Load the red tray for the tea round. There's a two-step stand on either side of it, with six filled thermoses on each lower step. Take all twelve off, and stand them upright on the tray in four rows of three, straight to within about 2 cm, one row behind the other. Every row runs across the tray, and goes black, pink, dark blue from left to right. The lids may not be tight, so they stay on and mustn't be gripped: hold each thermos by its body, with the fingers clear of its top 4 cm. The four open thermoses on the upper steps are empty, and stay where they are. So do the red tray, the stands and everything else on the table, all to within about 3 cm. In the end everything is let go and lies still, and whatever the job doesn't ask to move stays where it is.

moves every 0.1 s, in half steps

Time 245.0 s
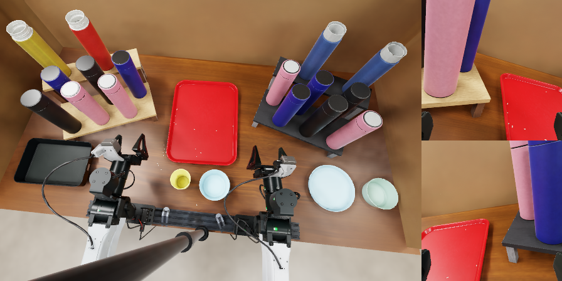C570 R553669303499505600597523500093 L436673315514510599594468490093

L495498507501498504500
L490494513501496506500
L476492529502488516500
L465490541501484524500
L455490554498478534500
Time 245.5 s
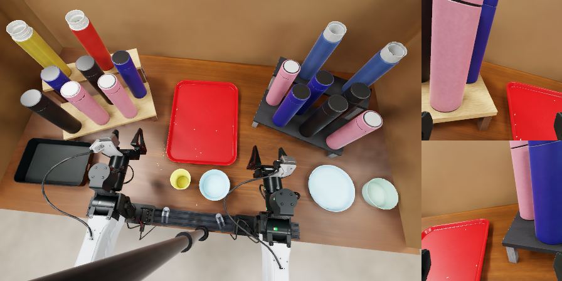C570 R553669303499505600597523500093 L434670319510507599596472492093

L446484562499474538500
L445474560501474540500
L447460557505474540500
L458458546506480531500
L464464535505484526500
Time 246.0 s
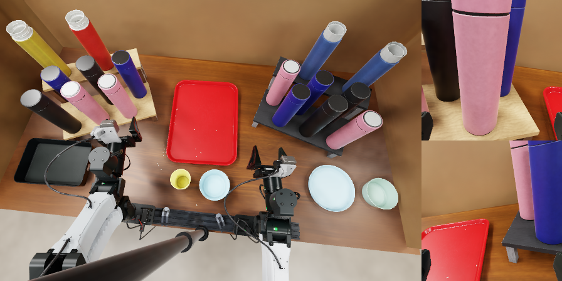C570 R553669303499505600597523500093 L425670330494510599600494507093

L475466521506488517500
L484466514508492511500
L489464511507494507500
L491464511509496505500
L491466511509496505500
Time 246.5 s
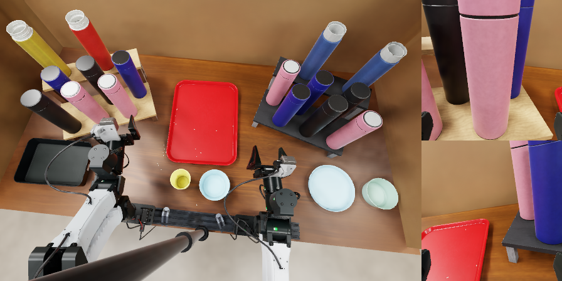C570 R553669303499505600597523500093 L423670331490510599599498510093

L493468511508498503500
L495474509506498503500
L497486504
L496494503
hold
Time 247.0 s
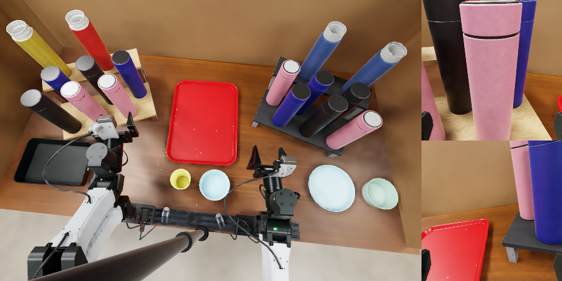C570 R553669303499505600597523500093 L422666332489507599599500511093

hold
hold
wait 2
L501500508
L500500516
L495502539
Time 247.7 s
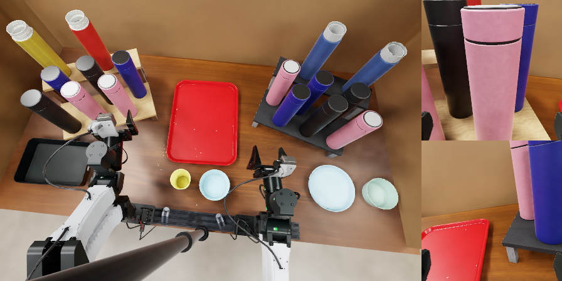C570 R553669303499505600597523500093 L422665335488506599599500512093

L493504553
L493508571
L496512577494504499500
L496506575
L499504569
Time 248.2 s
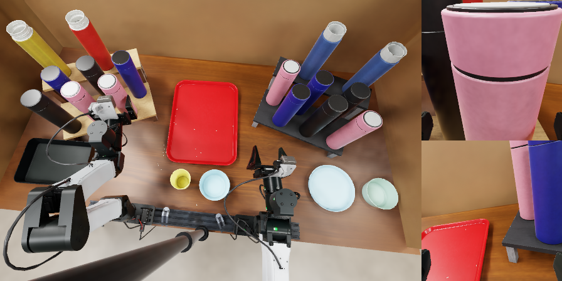C570 R553669303499505600597523500093 L419666350487508599599500513093

L502506548
L504508532
L506506513
L505506505
L506506501
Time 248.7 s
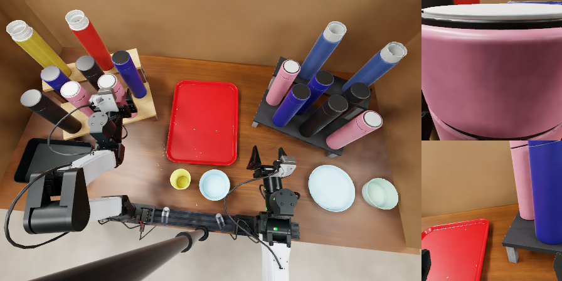C570 R553669303499505600597523500093 L419666356487508599599499513093

L506506501
L506506501
L506506499
L506506499
L504504499
L502504500
L502504500
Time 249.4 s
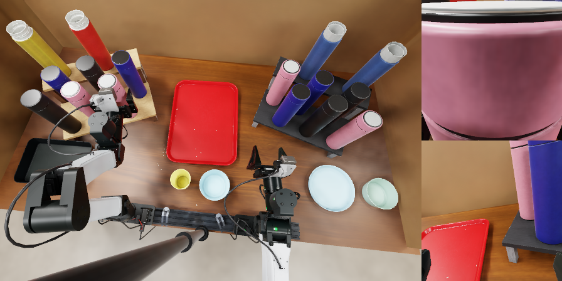C570 R553669303499505600597523500093 L419667356489508599599499511093

hold
hold
hold
L500502498500500500460
L500502498500500500460
L500502498500500500460
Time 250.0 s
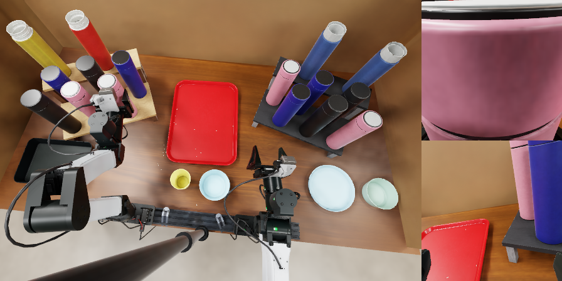C570 R553669303499505600597523500093 L419667356489508599599499511064

L500502498500498500460
L500502498500498500460
L498502498500498500460
L500492498
L500482498
L504464499
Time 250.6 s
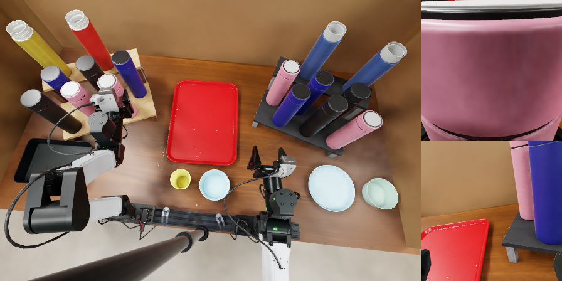C570 R553669303499505600597523500093 L419667356489510599599500511064

L508446499
L529438502506504501490
L551432507510508501490
R503500504 L587426519514516500490
R505498505500502498500 L612418526516520498490
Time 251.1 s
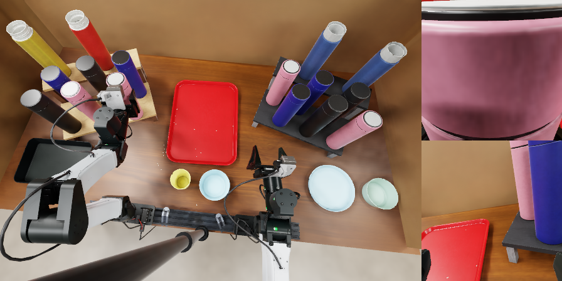C570 R553669303499505600597523500093 L426666356494516599600501506064

R512498515499506496500 L630424539518524498490
R523498521499510492500 L636438553516524496490
R532502530494514489500 L635468563512524496490
R543504533494520485500 L636482567512526496490
R547500538494522483500 L634490569511526494490
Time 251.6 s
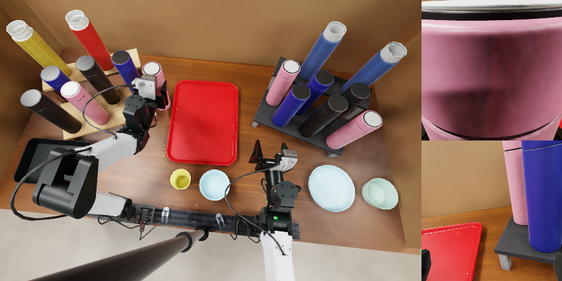C570 R556669308504506600598520495093 L458665367517514598599501483064

R552492540495524480500 L636496569511528494490
R556484545495526478500 L640500568511530494490
R561470549499526478500 L644502568511534492490
R561462551501526476500 L640502564511534492490
R559466549501526478500 L633498559513534492490
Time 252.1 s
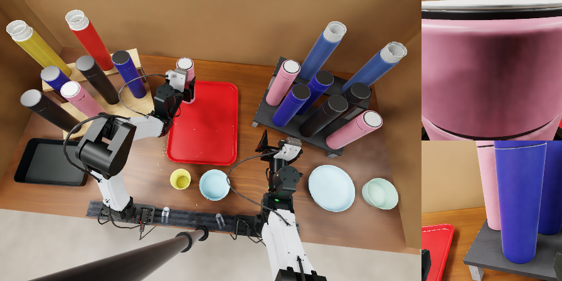C570 R565670317517511598598510482093 L485677381535515593594500465064

R550466542501524480500 L615488547513530492490
R547468536502522482500 L600480539513526492490
R538466525506516483500 L574468527513520492490
R531466520506514487500 L555462519511514494490
R522472513505510489500 L536458511511510494490
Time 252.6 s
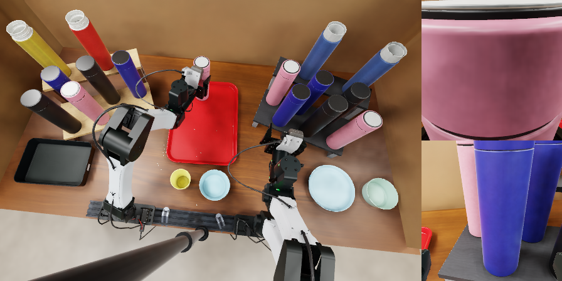C570 R570671322526512596597502474093 L498682388546514588589499454064

R518468512507508491500 L527454509511506494490
R515468510507506493500 L521456505511506494490
R513468510507506493500 L521454505511504494490
R513470510507506493500 L521454505511504494490
R513470508507506495500 L519452506511504494490
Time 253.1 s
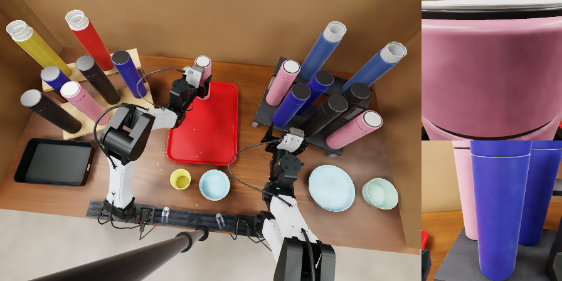C570 R571669323527511596596501472093 L499681388547512587588499453064

R511476507505504495500 L517458504509504495490
R506486503 L510472501506504497490
R502492502 L504482499
R500496500 L500486500
L500486500
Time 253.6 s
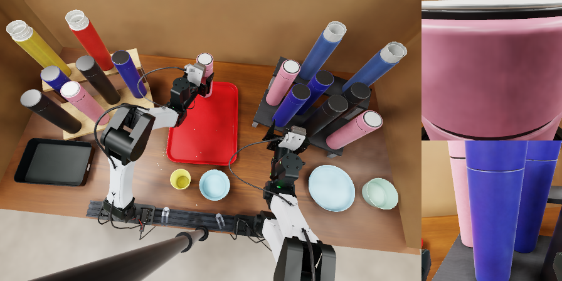C570 R572667323529509595596500471093 L501679389549510587587499451064

L500486500
L498486500
L498488500
L498488500
L498488500
L498488500
L498488500
L498488500
L498488500
L498490500
L498494500
hold
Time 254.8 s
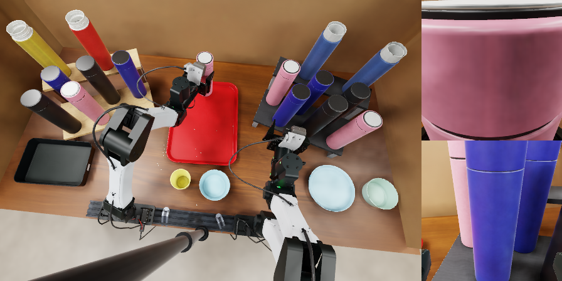C570 R572667323529509595596500471093 L501677389549509587587499451064

hold
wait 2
R503500508 L500510500
R506500517 L500516500
R515504538 L500524500
R521514556494500501500 L500530500
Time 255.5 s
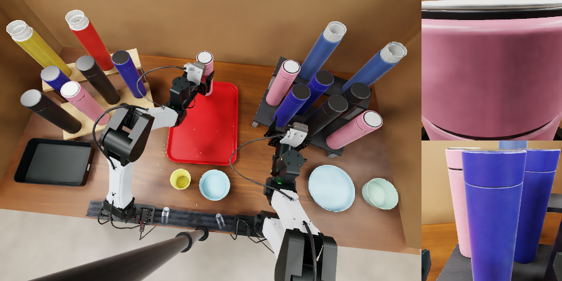C570 R574665327530506595595500470093 L501676389549507587587499451064

R525518571492498503500 L500540500
R525516579494498501500 L500550498
R522516576496496501500 L500556498494500503490
R519520568494496501500 L500564498493500505490
R514522549494496501500 L500572498491500505490
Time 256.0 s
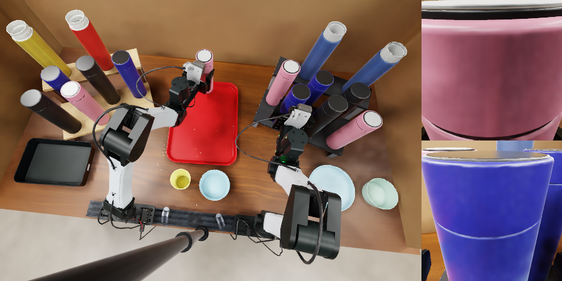C570 R579665343531506595595500469093 L501673389549503587587500451064

R509520535494496501500 L500576498489500506490
R504520518494496501500 L500578498489500506490
R501520508494498501500 L500576498489500506490
R501522504494498501500 L500574498489498506490
R500524502494498501500 L500574498489498506490
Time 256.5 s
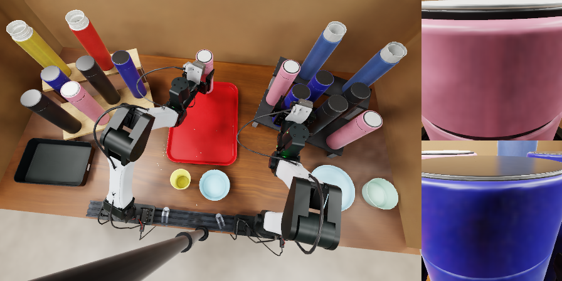C570 R580664346530506595595500470093 L501674389549503587587500451064

R500524502494498501500 L498574498489498506490
R500524502494498501500 L498568498489498506490
R500520502494498501500 L497544496491498505490
R500512500 L497520496
R500506500 L497508496
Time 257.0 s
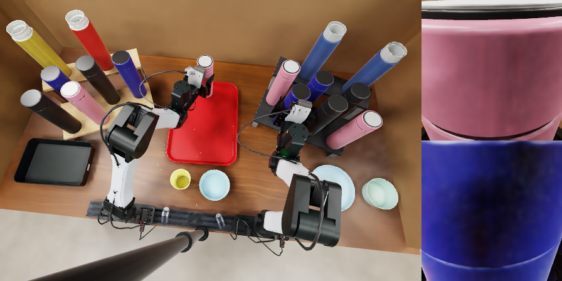C570 R580666346529508595596500470093 L502682389549507587587500451064

R500506500 L497508496
R500506500 L499506496
R500506498
hold
L502496498
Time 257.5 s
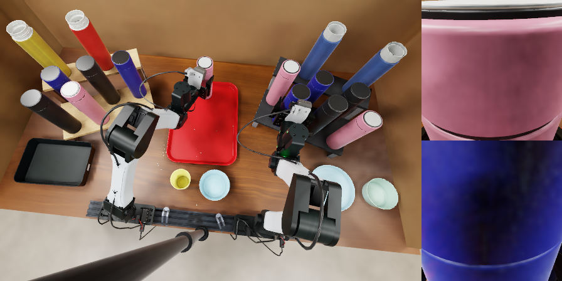C570 R580667346529508595596500471093 L501683389548509587588500452064

hold
hold
L500496500
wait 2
L500496500
hold
R500502500500500500460 L500496500500502500530
R500502500500500500460 L500496500500502500530
R500502498500500500460 L500496500502500500525
R500502498500500500460
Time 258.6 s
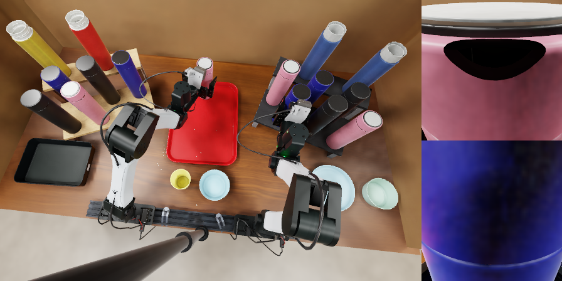C570 R580667346528508596596500471064 L501683389548509587588500452093

R500502498500500500460
R500502498500500500460
R500492498 L495498493
R500482498 L492496487
R498462500 L479494466
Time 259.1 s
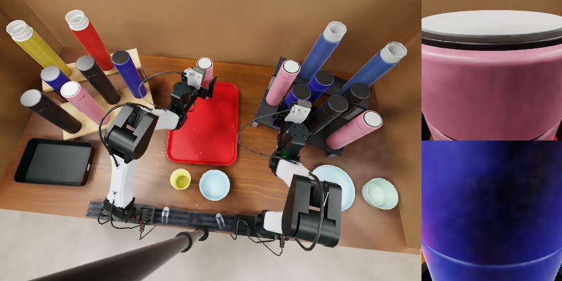C570 R579667346528510595596500472064 L501682387548508587588500452093

R494444501 L470492454
R471438508504492499490 L446488444498492500500
R449430513510484499490 L428486445498486500500
R413424528514470498490 L402484448498476500500
R384418539516460500490 L379484455498466500500
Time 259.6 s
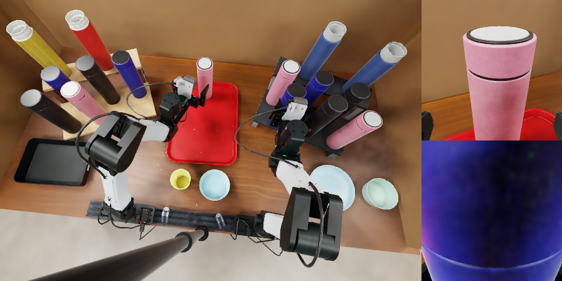C570 R573666346522517596597499478064 L490676374545507589589500455093

R359420565518446502490 L356488464498456500500
R350422584520440501490 L348488467496452501500
R352444604519438504490 L345490468496450501500
R357468609516436502490 L344490466496448501500
R363486611516436502490 L344494466496448501500
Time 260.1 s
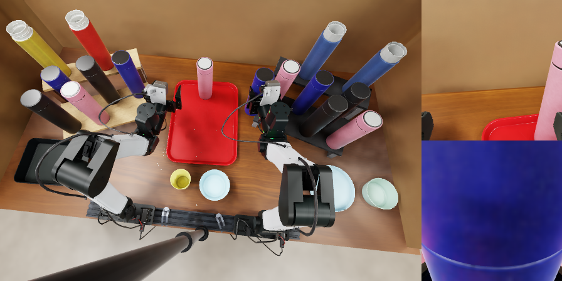C570 R548667364487516598599501513064 L462669365518505598598501482093

R365492608518436502490 L348498465494450499500
R372504597516440502490 L361502468492454499500
R380504588516442502490 L373504470494458499500
R402490571519450504490 L396508475494466499500
R419480559521458503490 L413514479492470499500
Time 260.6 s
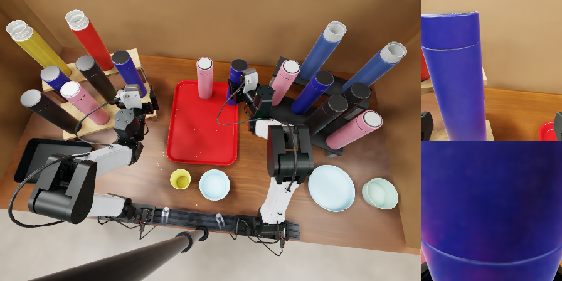C570 R529680382456515589590504544064 L438665359493505600600501507093

R436476539516468502490 L437518484492478497500
R447478527512474500490 L452518490494482497500
R460472515512482500490 L469524494494488497500
R472458514514488500490 L477528497492492499500
R477452513514492500490 L481528496492494499500
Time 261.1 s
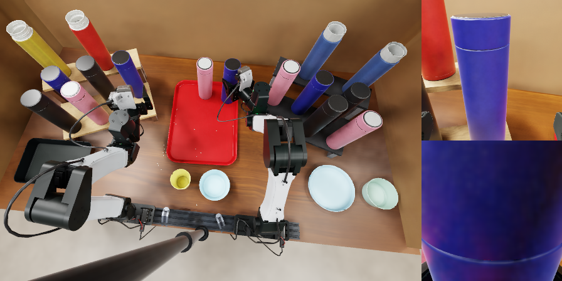C570 R524683385447514584585504553064 L433664358487505599599501513093

R479452513514494502490 L484524498494494499500
R479452513514494502490 L486524498494494499500
R479452513514494502490 L486524498494494499500
R483456508512494500490 L488522500494494499500
R487468506508496501490 L492518501494496499500
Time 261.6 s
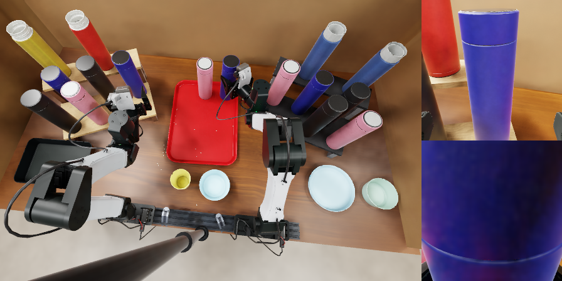C570 R522679386445511583584502555064 L431665357484506599599501516093

R494480501 L496516501
R498486500 L498514502
R500488500 L500510502
R502488502 L500506502
R502488502
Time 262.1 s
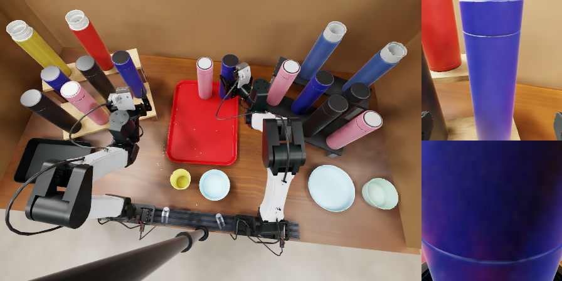C570 R521679387445510583583502556064 L431667357484508598599501516093

R502490500
R502490500
R502492500
R502492500
R502492500
R502492500
R500492500
R502494500
R502494500
R502494500
R500494500
R500494500
R500500500 L499498508
R502508500 L496498517
R500514500 L493496541
R500526500 L492490564
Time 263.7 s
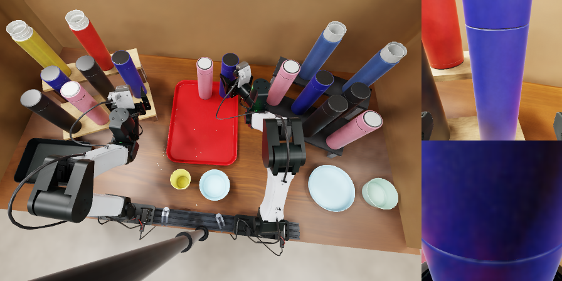C570 R521677387445508583583501556064 L429668360482510598598501518093

R502536500 L493486582
R502544498 L493490588504506499500
R502552498492500499490 L497490585504506499500
R500558498490500499490 L500492579502506500500
R500564498490500499490 L504492558502506500500
